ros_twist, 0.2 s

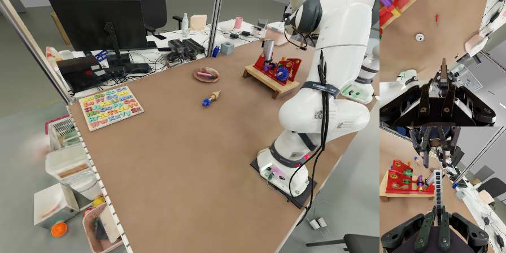R 424 -356 291, 60 58 -55, 80 -35 49, 20. L 417 -249 366, -7 -84 -54, 78 -38 50, 46. Camera 4 1086 669, 47 -45 -76, -62 -78 7

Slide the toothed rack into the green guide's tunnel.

right_twist: {linear: {x: 0.001, y: -0.004, z: -0.002}, angular: {x: 0.00, y: 0.00, z: 0.00}}
right_gripper: {position: 0.000}
left_twist: {linear: {x: 0.000, y: 0.000, z: 0.000}, angular: {x: -0.02, y: -0.02, z: -0.02}}
left_gripper: {position: 0.046}
